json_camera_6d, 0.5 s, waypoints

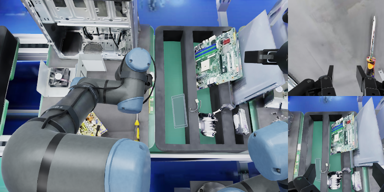R 310 -99 619, -1 -15 99, 100 0 1, 88. L -106 -51 1015, -29 19 94, -42 85 -31, 38. Camera 985, 0 -34 -94
{"right": {"position": [0.310, -0.099, 0.619], "rotation": [0.003, -0.988, -0.154, 1.000, 0.001, 0.015], "gripper": 0.088}, "left": {"position": [-0.106, -0.051, 1.015], "rotation": [0.860, 0.481, 0.171, -0.417, 0.855, -0.309], "gripper": 0.038}}

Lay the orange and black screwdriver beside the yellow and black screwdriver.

{"right": {"position": [0.310, -0.099, 0.619], "rotation": [0.003, -0.988, -0.154, 1.000, 0.001, 0.015], "gripper": 0.088}, "left": {"position": [-0.124, -0.009, 0.998], "rotation": [0.868, 0.409, 0.280, -0.316, 0.892, -0.324], "gripper": 0.038}}
